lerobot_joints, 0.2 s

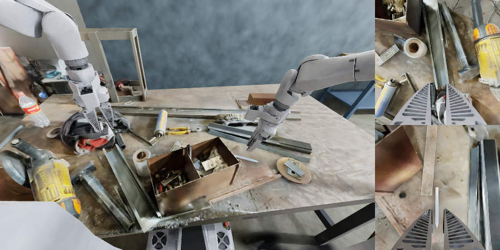R joints 21 -58 -128 -98 48 -40 42, 271 -273 90, 7 18 -98, 95 -32 1, 26. L joints -53 55 153 -93 -5 -36 -61, 241 350 234, 4 3 -100, -50 87 0, 34. Base. Camera -222 24 620, 78 0 -63, 0 -100 1
{"right_j1.pos": 20.7, "right_j2.pos": -57.9, "right_j3.pos": -128.1, "right_j4.pos": -97.7, "right_j5.pos": 47.6, "right_j6.pos": -39.7, "right_j7.pos": 42.0, "right_grip.pos": 21, "left_j1.pos": -52.5, "left_j2.pos": 55.0, "left_j3.pos": 152.8, "left_j4.pos": -93.5, "left_j5.pos": -4.5, "left_j6.pos": -36.2, "left_j7.pos": -61.2, "left_grip.pos": 28, "forward.pos": 0.0, "left.pos": 0.0, "turn_left.pos": 0.0}

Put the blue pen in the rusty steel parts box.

{"right_j1.pos": 17.3, "right_j2.pos": -57.7, "right_j3.pos": -126.3, "right_j4.pos": -96.8, "right_j5.pos": 47.1, "right_j6.pos": -39.8, "right_j7.pos": 41.4, "right_grip.pos": 21, "left_j1.pos": -52.5, "left_j2.pos": 55.0, "left_j3.pos": 152.8, "left_j4.pos": -93.5, "left_j5.pos": -4.5, "left_j6.pos": -36.2, "left_j7.pos": -61.2, "left_grip.pos": 29, "forward.pos": 0.0, "left.pos": -0.1, "turn_left.pos": 0.0}
